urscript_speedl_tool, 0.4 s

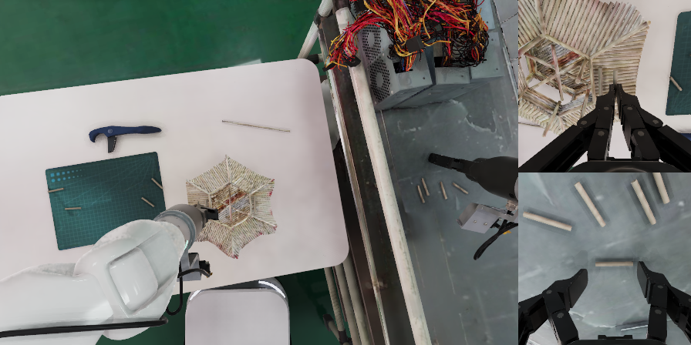R 460 657 77, 6 96 27, -98 0 21, 53. L -92 723 -31, 3 99 11, -100 3 -6, 3. Camera 865, 7 100 7, 100 -7 0

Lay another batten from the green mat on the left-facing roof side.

speedl(in_tool([0.000, 0.005, -0.001, 0.00, 0.00, 0.00]), a=5) # right
rq_move(113) # right
speedl(in_tool([0.000, 0.000, 0.000, 0.00, 0.00, -0.01]), a=5) # left
rq_move(253) # left
